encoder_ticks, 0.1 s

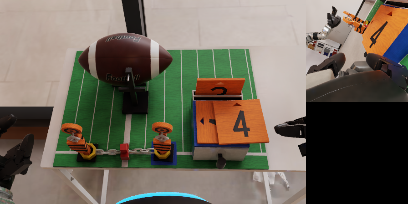R joints -56 -65 61 52 42 52 59, 285 -256 142, -2 98 -17, 49 -14 -86, 35, tips -13 62 129, -14 105 126, -48 44 59. L joints 18 95 -34 -24 -102 -52 22, 269 273 243, 69 -64 32, 70 70 -10, 52, tips 12 56 125, 13 117 133, 47 44 55. Camera 3 -6 757, 52 3 -85, -3 -100 -5
1407,1307,2742,2638,2523,2638,2722,35,-13,62,129,-14,105,126,-48,44,59,2256,3132,1658,1771,882,1451,2298,52,12,56,125,13,117,133,47,44,55

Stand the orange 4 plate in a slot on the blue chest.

1473,1296,2699,2662,2598,2702,2702,40,-13,63,129,-14,105,126,-48,44,59,2256,3132,1658,1771,882,1451,2298,58,12,56,125,13,117,133,47,44,55
